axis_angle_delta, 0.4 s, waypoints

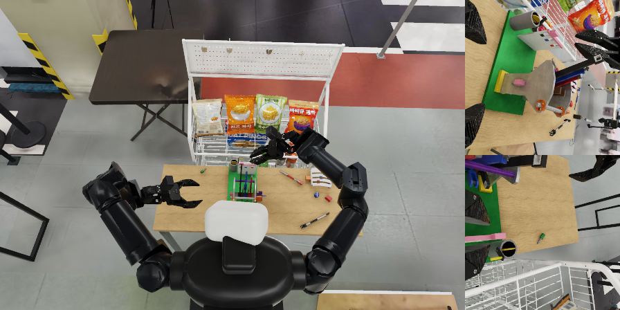R 549 -83 177, 0 74 -67, 99 -9 -10, 25. L 384 153 148, 24 -85 -47, -96 -26 0, 80. Camera -112 20 1347, 50 -1 -86, 0 -100 1

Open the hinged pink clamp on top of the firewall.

right position: 0.3 4.3 -4.6; rotation: -0.40 -0.82 0.41 6.6; gripper: 2.4
left position: 0.0 0.0 0.0; gripper: 8.0
